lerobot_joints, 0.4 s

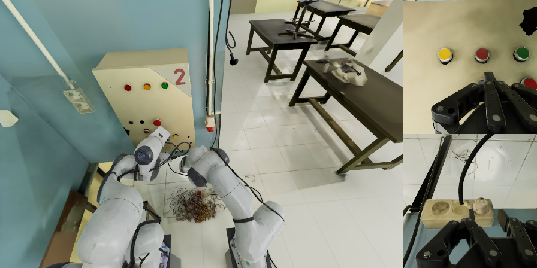R joints 37 65 -11 -97 44 190 -12, 674 -32 694, 51 0 -86, -1 100 -1, 43. L joints 8 -40 -21 -162 2 177 -17, 495 172 1212, 81 2 -59, 0 100 3, 1. Camera -123 -33 1890, 67 -3 -75, -8 -100 -3
{"right_j1.pos": 37.0, "right_j2.pos": 65.1, "right_j3.pos": -10.5, "right_j4.pos": -96.9, "right_j5.pos": 44.0, "right_j6.pos": 190.3, "right_j7.pos": -11.9, "right_grip.pos": 49, "left_j1.pos": 8.1, "left_j2.pos": -39.7, "left_j3.pos": -21.2, "left_j4.pos": -161.7, "left_j5.pos": 1.5, "left_j6.pos": 176.8, "left_j7.pos": -16.9, "left_grip.pos": 1}

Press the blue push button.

{"right_j1.pos": 37.0, "right_j2.pos": 65.1, "right_j3.pos": -10.5, "right_j4.pos": -96.9, "right_j5.pos": 44.0, "right_j6.pos": 190.3, "right_j7.pos": -11.9, "right_grip.pos": 49, "left_j1.pos": 7.2, "left_j2.pos": -39.0, "left_j3.pos": -20.6, "left_j4.pos": -161.4, "left_j5.pos": -0.2, "left_j6.pos": 177.2, "left_j7.pos": -16.4, "left_grip.pos": 0}
